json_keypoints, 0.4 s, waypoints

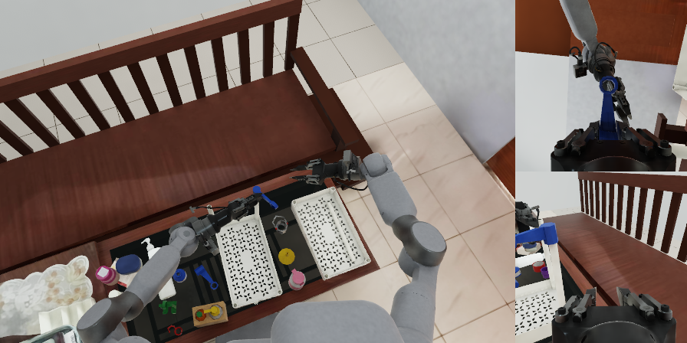R 649 -82 251, 16 89 -42, 99 -17 0, 29. L 545 39 300, 49 -87 6, -7 -10 -99, 23. Camera 65 52 1461, 44 -1 -90, -3 -100 -1
{"right": {"points": [630.6, -189.3, 301.4, 624.9, -77.8, 250.9, 673.5, -86.2, 251.0]}, "left": {"points": [486.9, 144.1, 293.1, 543.8, 37.2, 278.6, 546.8, 41.7, 321.2]}}

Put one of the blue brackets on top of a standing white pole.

{"right": {"points": [630.4, -189.2, 301.4, 624.4, -77.7, 250.9, 673.9, -86.3, 251.0]}, "left": {"points": [483.7, 146.0, 301.1, 540.6, 40.1, 294.4, 542.4, 41.7, 314.3]}}
